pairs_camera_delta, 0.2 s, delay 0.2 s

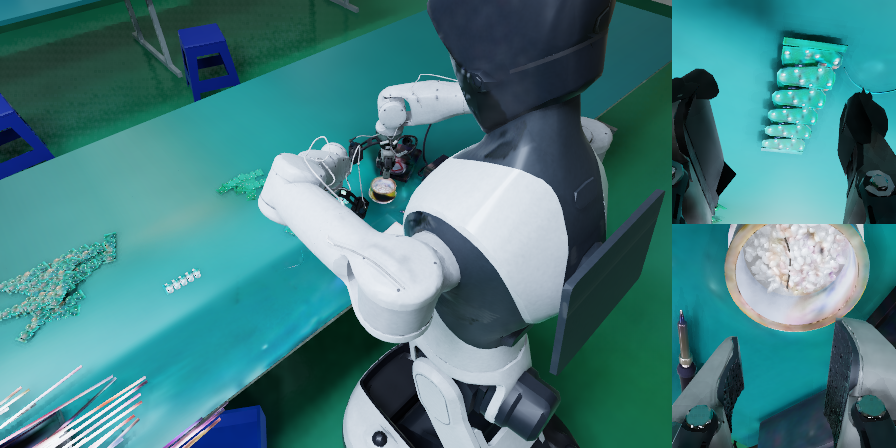R 161 -170 1319, 1 65 76, -1 -76 65, 40. L -39 -4 1231, -9 61 79, -26 75 -61, 52. Camera 999, 0 -65 -76

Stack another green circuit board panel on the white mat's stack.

R: position x=+0 y=+0 z=+0 rotation rx=+0.0 ry=+0.0 rz=-0.1 grip=+1 | L: position x=-34 y=-1 z=+9 rotation rx=-0.4 ry=+4.4 rz=+7.1 grip=+1
